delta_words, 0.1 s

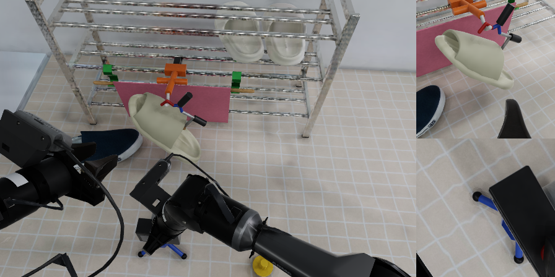R -88 634 234, -29 94 19, 57 1 82, 0. L -176 438 277, 47 50 73, 84 0 -54, 40. Camera 764, 0 81 58, 100 0 0

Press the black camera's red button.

R right 4 down 10 near 3 tipnear 1 tipright 1 L right 0 tipaway 0
